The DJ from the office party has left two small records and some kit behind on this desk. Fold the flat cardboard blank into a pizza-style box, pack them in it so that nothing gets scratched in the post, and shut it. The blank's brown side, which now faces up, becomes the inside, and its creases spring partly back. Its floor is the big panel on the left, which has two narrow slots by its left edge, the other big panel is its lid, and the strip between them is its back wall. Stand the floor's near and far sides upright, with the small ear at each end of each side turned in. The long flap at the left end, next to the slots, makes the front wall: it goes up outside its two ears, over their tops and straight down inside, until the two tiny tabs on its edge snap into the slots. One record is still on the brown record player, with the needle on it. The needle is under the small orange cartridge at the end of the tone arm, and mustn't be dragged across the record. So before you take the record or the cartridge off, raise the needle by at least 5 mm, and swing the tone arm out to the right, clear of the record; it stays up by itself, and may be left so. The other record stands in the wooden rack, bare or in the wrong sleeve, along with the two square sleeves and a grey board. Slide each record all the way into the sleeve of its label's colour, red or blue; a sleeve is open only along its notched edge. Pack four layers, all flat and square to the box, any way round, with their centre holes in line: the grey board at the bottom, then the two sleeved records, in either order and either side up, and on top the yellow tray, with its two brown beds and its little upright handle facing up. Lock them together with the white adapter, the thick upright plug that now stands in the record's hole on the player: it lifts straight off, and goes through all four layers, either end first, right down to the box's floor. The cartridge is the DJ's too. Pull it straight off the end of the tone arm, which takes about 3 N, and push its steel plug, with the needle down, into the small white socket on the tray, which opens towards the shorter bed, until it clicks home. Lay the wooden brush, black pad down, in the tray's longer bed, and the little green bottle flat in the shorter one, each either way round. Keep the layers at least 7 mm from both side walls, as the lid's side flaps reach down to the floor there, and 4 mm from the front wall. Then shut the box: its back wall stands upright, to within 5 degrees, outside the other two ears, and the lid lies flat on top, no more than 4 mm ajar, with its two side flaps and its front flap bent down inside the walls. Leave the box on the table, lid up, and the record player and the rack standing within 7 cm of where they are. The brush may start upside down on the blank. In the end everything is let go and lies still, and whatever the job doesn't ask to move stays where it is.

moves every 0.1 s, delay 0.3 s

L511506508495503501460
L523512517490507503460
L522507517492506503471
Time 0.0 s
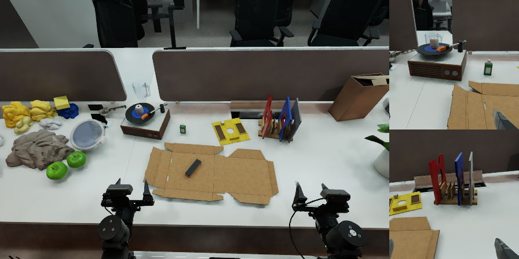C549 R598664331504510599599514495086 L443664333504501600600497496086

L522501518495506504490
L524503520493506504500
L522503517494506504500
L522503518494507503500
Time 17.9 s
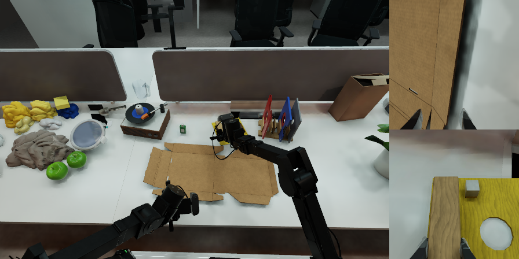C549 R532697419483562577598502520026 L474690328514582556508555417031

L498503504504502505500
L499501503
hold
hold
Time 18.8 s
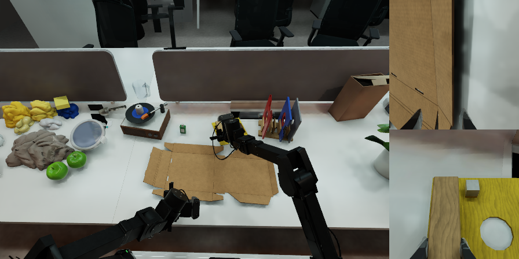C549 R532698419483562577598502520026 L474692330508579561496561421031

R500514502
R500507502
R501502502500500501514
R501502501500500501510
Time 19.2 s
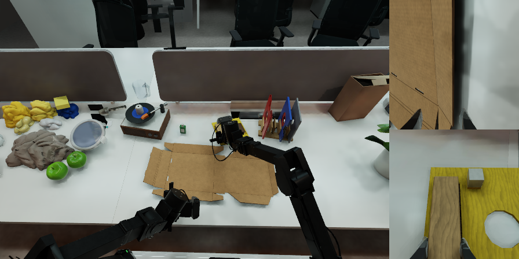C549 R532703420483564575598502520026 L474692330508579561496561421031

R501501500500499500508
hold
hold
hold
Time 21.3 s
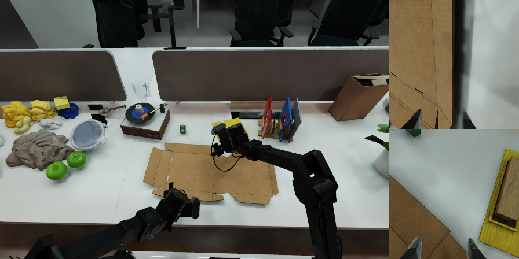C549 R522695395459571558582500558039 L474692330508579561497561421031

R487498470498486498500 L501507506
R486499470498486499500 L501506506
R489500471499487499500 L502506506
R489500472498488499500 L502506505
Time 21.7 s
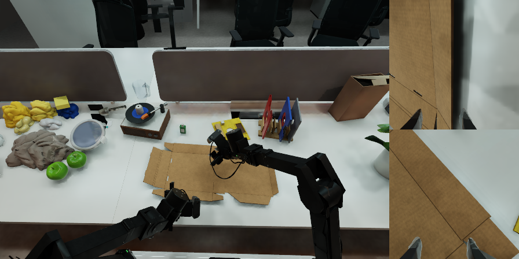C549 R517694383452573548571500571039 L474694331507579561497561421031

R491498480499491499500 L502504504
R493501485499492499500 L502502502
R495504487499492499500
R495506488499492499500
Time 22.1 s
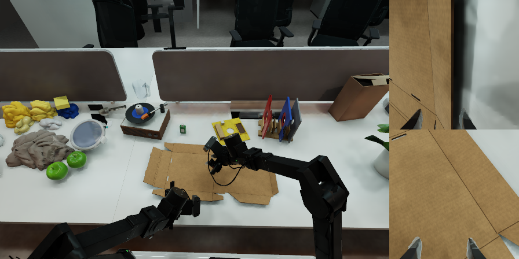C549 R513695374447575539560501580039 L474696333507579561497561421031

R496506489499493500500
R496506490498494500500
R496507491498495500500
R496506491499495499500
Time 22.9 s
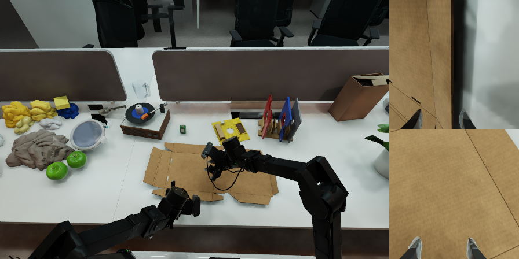C549 R510698368443576531549500587039 L475696333508579561496561421031

R499502497
R499501497
R499501497
R499501498
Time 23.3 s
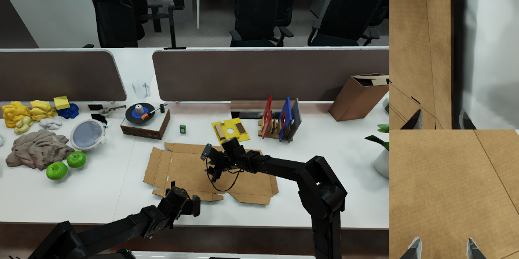C549 R510699367443576530547501588039 L475696333508579561496561421031

hold
hold
hold
hold
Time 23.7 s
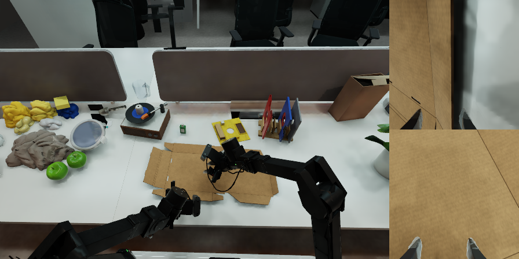C549 R510699366442577528546502589039 L475696333508579561496561421031

R499503500 L500505505
R499507500 L500510510500499501500
R499513501 L500508511
R500517502 L501504509
R500515501 L503501509
R500510502 L503501508
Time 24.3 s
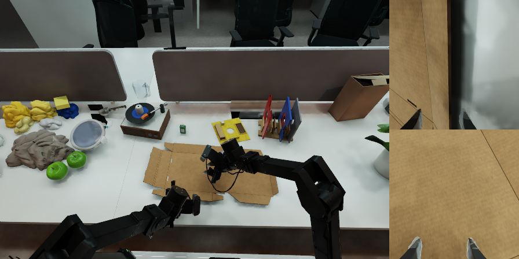C549 R510701366442577528546502589039 L474699335507580560496560420031

R500505502 L502500505
R501505502 L502499503
R502504501 L502496504
R502504500 L501492506
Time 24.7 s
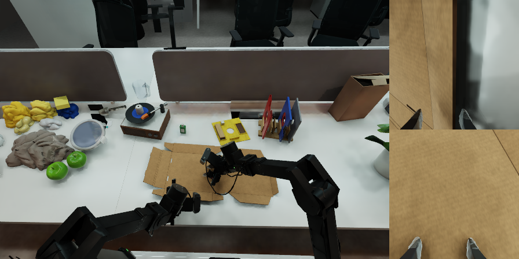C549 R509706366442577528546502589039 L474700338507580560497561420031

R503504500 L501492507500500500493
R503504500 L501492507501500500493
R503504499 L502494508499500499488
R503504499 L502495508497500499491
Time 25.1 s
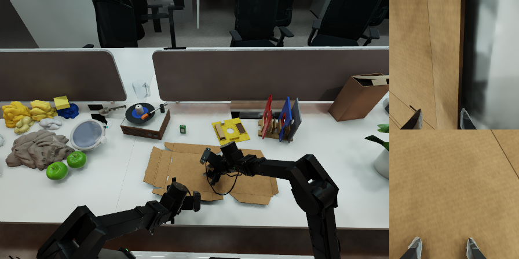C549 R509706367441576528545502589039 L474699339507580560496560420029

R503504499 L502497507490500500489
R503504499 L502498505483501501493
R503504499 L502499504479501502495
R502504499 L501500502479501502500
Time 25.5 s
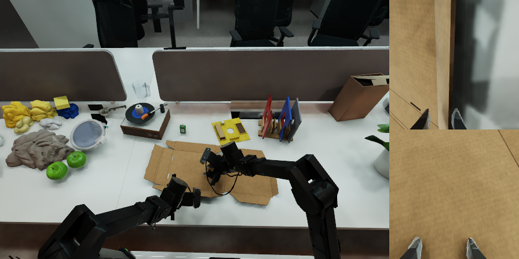C549 R509706367441576529545502589039 L475698341507582557497557418016

R502504498 L500500501478500502500
R502503499 L500499502478500502500
R502503498 L500499502478500502500
R502503498 L499499501478501502500
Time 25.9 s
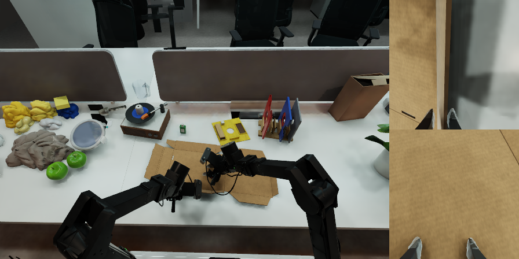C549 R509706367441575529546502589039 L475698344505593535496536407011

R502503498 L499500500480501502500
R502503499 L498500500482501502500
R502503499 L498499497489501502500
R501503499 L498500494495500501500
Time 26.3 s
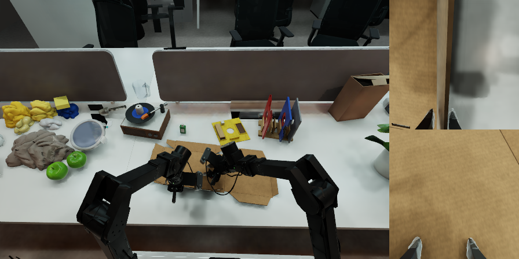C549 R509706367441575529546501589039 L476699346503600509495509401011

R501502499 L498500494498500501489
R501502499 L498499495499500501489
L498500495498500501494
R501502500 L497501492497499501500
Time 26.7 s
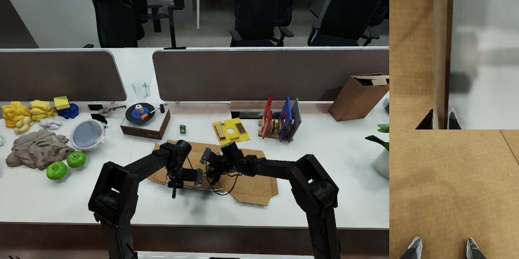C549 R509706367441575529546502589039 L476699346502600498495498400008

R501502500 L497501492497499501500
R501502500 L497501492496499501500
R501487500 L497499492496499501497
R502472500 L497498492497499501497
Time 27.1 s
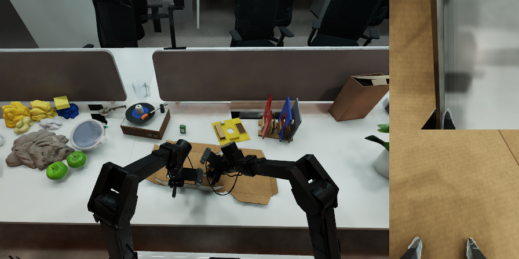C549 R509706367441575528545502589039 L476698347502600500494500400003

R501469502 L497497496
R498471512503492503521 L506497490500498501498
R497474521506484505521 L513498482501498501498
R500480522505478506512 L518498477501497500498
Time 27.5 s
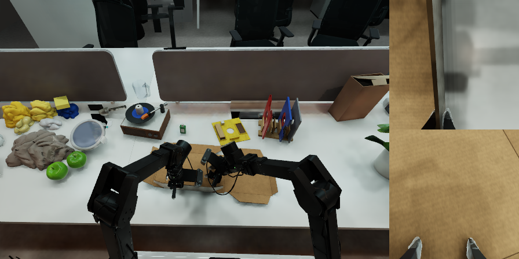C549 R512705364446580525546503589039 L476698345502600496495496400003

R501485519504477505500 L520498477502497500498
R499483516504476505500 L520498479502496499498
R497482515505477505500 L519498481502496499498
R496483512504483506500 L514498489502497499498
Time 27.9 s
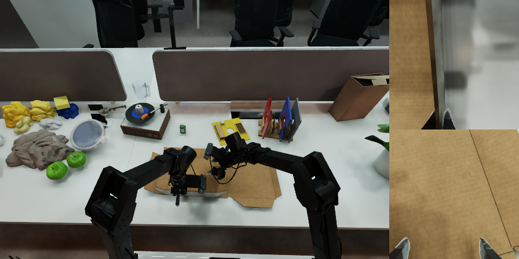C549 R515703370444581516532503595059 L479698337501600494499494400003

R497484512504482506500 L512498493503499499498
R498483515504481506500 L511498494
R498484513504485506500 L509498496
R498485510503487506500 L506498500
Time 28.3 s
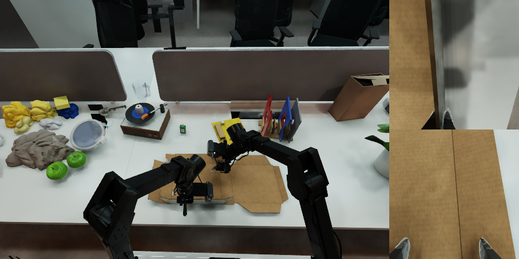C549 R517702373442582502510504599059 L485698329500600494503494400003

R495484510504487506500 L505498502
R496484511504488506500 L505498502
R497485510504489506500 L505498502
R495485507503493506500 L504500503
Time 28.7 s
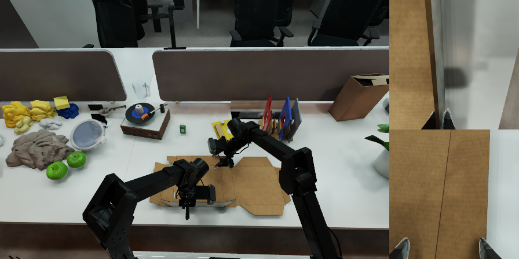C549 R519702377443582492492505600059 L486698326500600495504495400003

R494485505503496507500 L504502504
R492484506504498507500 L503503504
R491484507505499507500 L504505504
R491485507504500507500 L504504504
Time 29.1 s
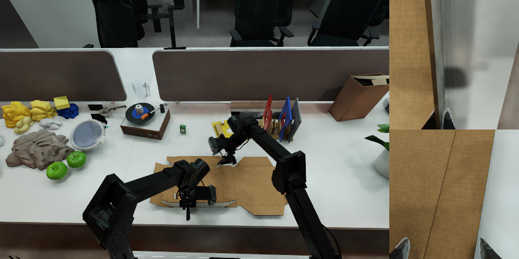C549 R520702378445582485482506598059 L487698326500600495504495400003

R491485508505500507500 L504504504
R492485507504500506500 L504504504
R495489505503500504500 L504504504
R498494502 L504504504
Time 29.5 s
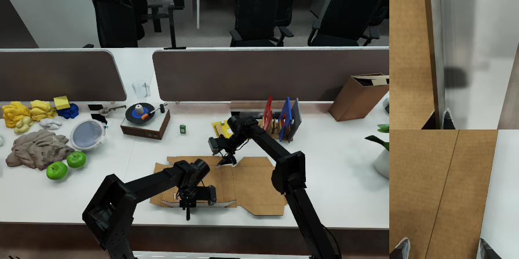C549 R519702378443581485481505598059 L487698326500600495504495400003

R499498501 L504504504
L504504504
L504504504
L504504504
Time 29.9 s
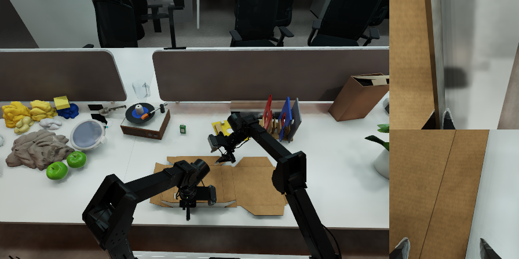C549 R518699379440579487481501598059 L487698326500600495504495400003

L504504504
L504504504
L504504504
L504504504
R498507499500499500500 L504504504
R495514499500498500500 L504504504
R492519498 L504504504
R491523497 L504504504
R493520497 L504504504
R495515498 L504504504
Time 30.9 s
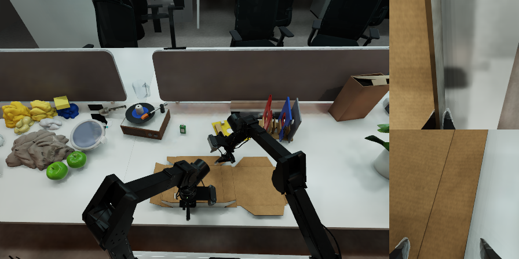C549 R517700380440579487480501598059 L487698326500600495504495400003

R498510494 L504504504
R499507489 L504504504
R498500491 L504504504
R498497492 L504504504
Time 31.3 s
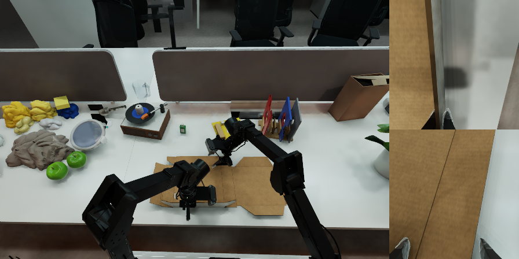C549 R515705379440578487479501598059 L487698326500600495504495400003

R498494489 L504504504
R498492487 L504504504
R498492485 L504504504
R498493483 L504504504
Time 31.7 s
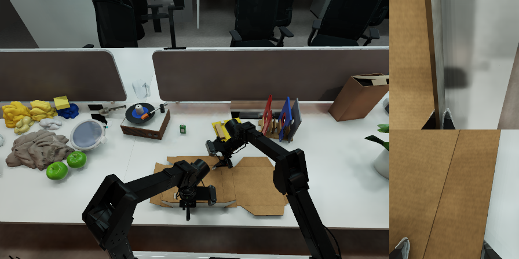C549 R515705377439578488480499598059 L487698326500600495504495400003

R498495481498499498500 L504504504
R498496481498499498500 L504504504
R496500488497503497487 L504504504
R493503496497506496487 L504504504
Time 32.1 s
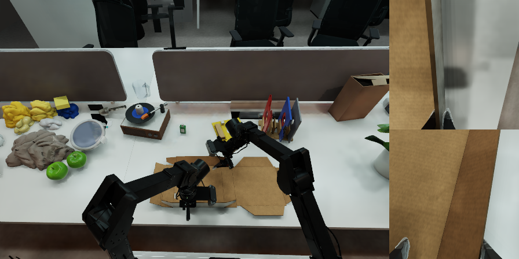C549 R515700374439578489480498598060 L487698326500600495504495400003

R492505501498509495478 L504504504
R492505502498510495485 L504504504
R492504503499510495478 L504504504
R492503503499509496484 L504504504
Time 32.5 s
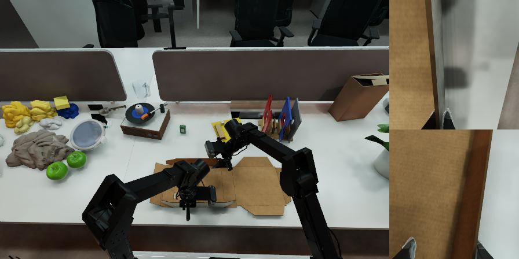C549 R514699371440579490485501599046 L487698326500600495504495400003

R493503501499506497491 L504504504
R493503501498506497487 L504504504
R493503502499507497488 L504504504
R493503501499506497493 L504504504
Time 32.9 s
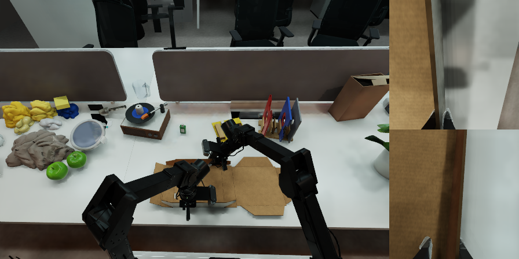C549 R512700373443582497497502600021 L487698326500600495504495400003

R494504499499503498492 L504504504
R497504498499501499493 L504504504
R499504499 L504504504
R499504500 L504504504
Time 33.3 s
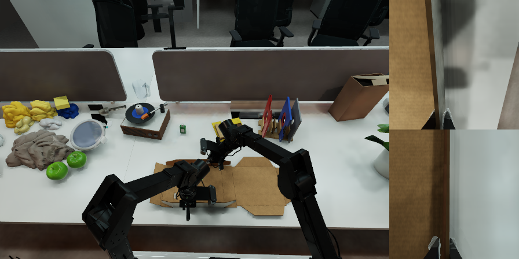C549 R510700374445583500505503600005 L487698326500600496504496400003

R498504500 L504504504
R498504500 L504504504
R499504500 L504504504
R499504500 L504504504
R499503500 L504504504
R499503501 L504504504
R499503501 L504504504
R499503500 L504504504
R499503501 L504504504
R499503501 L504504504
R499502500 L504504504
R499502501 L504504504
R499503501 L504504504
R499503500 L502502502501501499528
R499502500 L500501501501501499528
R500503500 L501499501501501498520
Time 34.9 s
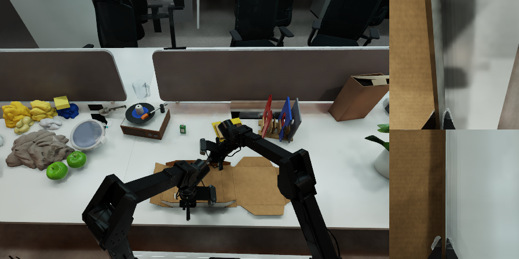C549 R510700374445584500505504600003 L487698326500600496504496400003

R504503499 L503497504502501498500
R504503499 L503476506502501498500
R504502499 L501455508503501498500
R504502499 L494457519505498495471
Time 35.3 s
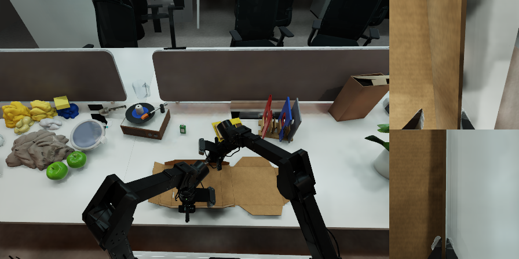C549 R509700374444583501505503600002 L486699324500600494504494400028

R503502499 L485473528507494493471
R503502499 L484487526506494493483
R503502499 L486489529507494491500
R503502500 L485491533508493490500
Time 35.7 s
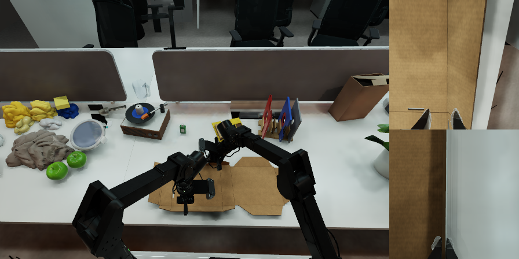C549 R509700374444583501505503600002 L484688328503600497507497400008

R503502500 L486493532508494491500
R502502500 L486492532509494491500
L485492534510493490500
L487491532509494491500
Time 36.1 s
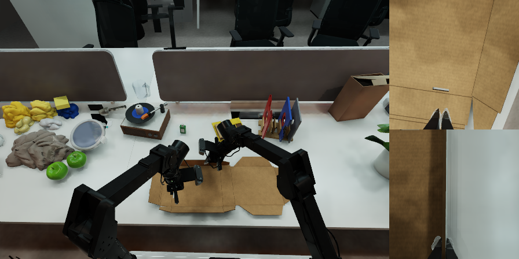C549 R509700374444583500505503600002 L476685337511599503520500402000

L488492536510493491500
L488492540510493490500
L491493538510494491500
L494495540510493491500
